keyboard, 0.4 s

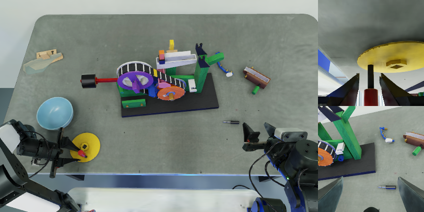R 278 649 239, -22 45 87, 95 28 10, 69. L -294 819 193, 71 71 0, 0 0 100, 27. Camera 851, -1 90 43, 100 1 0

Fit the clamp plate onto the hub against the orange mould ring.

L> d8 f8
